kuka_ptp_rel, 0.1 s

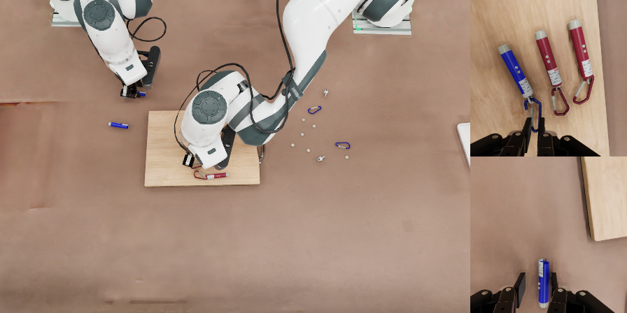R joints -104 -11 145 -155 19 163 -59, 319 -287 19, -2 -1 -100, 99 -15 -2, 34. L joints -41 67 -10 -48 -3 123 -122, 530 -104 46, -6 -20 -98, 97 -23 -1, 12. Camera 872 23 1030, -32 0 -95, -1 100 0

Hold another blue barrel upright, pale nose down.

R: PTP_REL {A1 -0.25, A2 -0.06, A3 0.24, A4 0.01, A5 0.04, A6 0.08, A7 -0.05}
R: GRIP(34.1)
L: PTP_REL {A1 0.01, A2 -0.03, A3 0.03, A4 -0.08, A5 -0.03, A6 0.05, A7 0.01}
L: GRIP(0.1)
